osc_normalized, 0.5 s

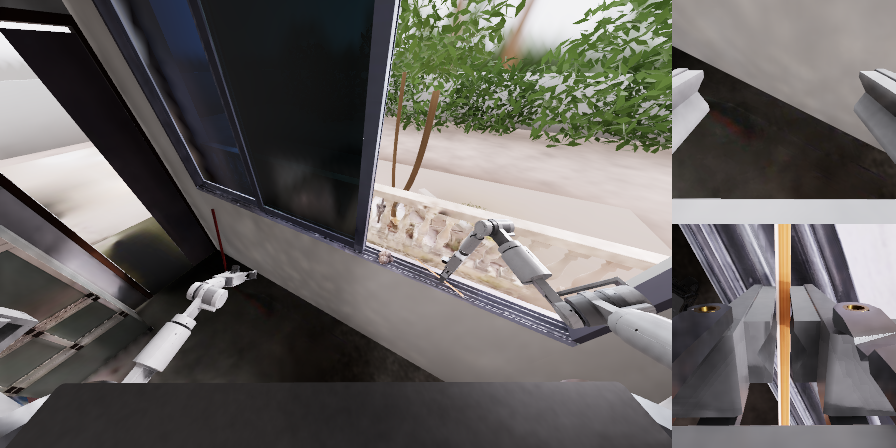R 620 -516 57, 4 3 -100, 60 -80 0, 7. L 674 466 36, 70 -1 -71, -2 -100 0, 74. Base. Camera 104 1 860, 76 0 -65, 0 -100 -1

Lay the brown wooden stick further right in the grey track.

[-0.001, -0.014, 0.095, 0.007, 0.000, 0.025, 1.00, 0.000, 0.000, 0.000, 0.000, 0.000, 0.000, -1.00, 0.000, 0.000, 0.000]
